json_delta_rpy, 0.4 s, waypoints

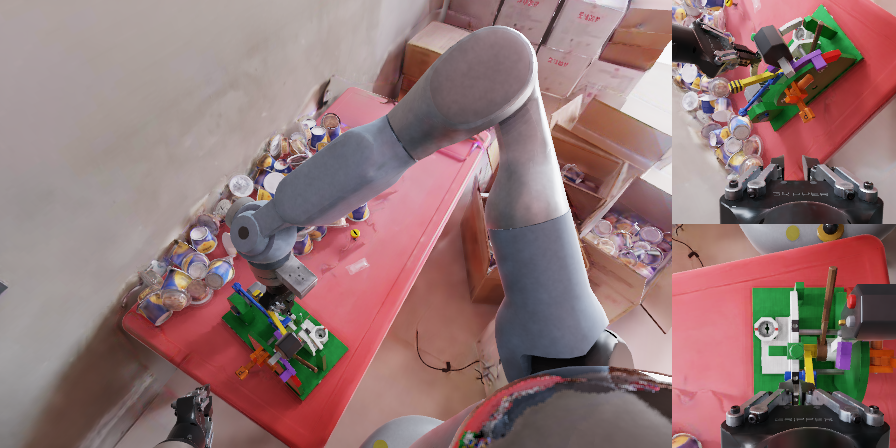R 428 -158 147, 0 -1 -100, 13 99 -1, 8. L 411 53 238, 46 -45 -77, -54 54 -64, 21. Camera 149 61 906, 34 -50 -80, -82 -57 0

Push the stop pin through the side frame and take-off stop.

{"right": {"position": {"x": -0.1, "y": 2.3, "z": 0.2}, "rotation": {"roll": -0.3, "pitch": 0.3, "yaw": 0.0}, "grip": 0.00}, "left": {"position": {"x": 0.0, "y": -0.1, "z": 0.1}, "rotation": {"roll": -0.1, "pitch": 0.0, "yaw": 0.0}, "grip": 0.21}}
